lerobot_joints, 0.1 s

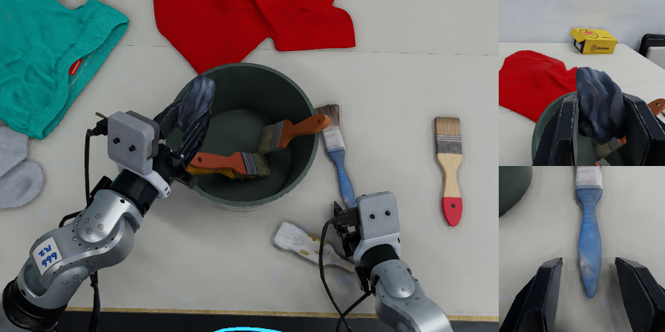R joints -8 -33 9 -31 42 48 -16, 303 -139 15, 81 24 -54, 28 -96 -1, 40. L joints -34 44 -1 -35 -80 44 32, 351 84 214, 88 -46 -11, -43 -87 23, 30. Camera 92 17 842, 30 0 -95, 5 -100 2
{"right_j1.pos": -8.2, "right_j2.pos": -33.1, "right_j3.pos": 9.1, "right_j4.pos": -31.1, "right_j5.pos": 42.3, "right_j6.pos": 48.2, "right_j7.pos": -15.6, "right_grip.pos": 50, "left_j1.pos": -34.1, "left_j2.pos": 44.3, "left_j3.pos": -0.6, "left_j4.pos": -35.4, "left_j5.pos": -80.3, "left_j6.pos": 43.9, "left_j7.pos": 31.7, "left_grip.pos": 37}

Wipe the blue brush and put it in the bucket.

{"right_j1.pos": -7.8, "right_j2.pos": -33.1, "right_j3.pos": 10.6, "right_j4.pos": -28.7, "right_j5.pos": 40.1, "right_j6.pos": 45.3, "right_j7.pos": -14.2, "right_grip.pos": 45, "left_j1.pos": -34.1, "left_j2.pos": 44.3, "left_j3.pos": -0.6, "left_j4.pos": -35.4, "left_j5.pos": -80.3, "left_j6.pos": 43.9, "left_j7.pos": 31.7, "left_grip.pos": 0}
